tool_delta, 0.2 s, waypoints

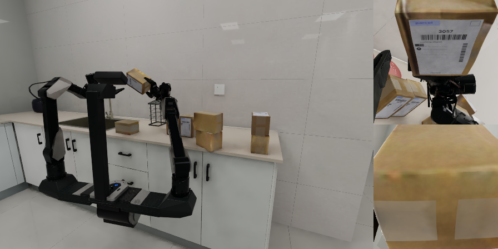R -285 15 1291, -77 -50 39, -20 77 60, 97. L -431 2 1255, 78 -26 57, 20 -76 -62, 105. Camera 371, 0 22 97, 100 0 0

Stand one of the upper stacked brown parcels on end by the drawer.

R500499500500500500465 L495502503503500500501
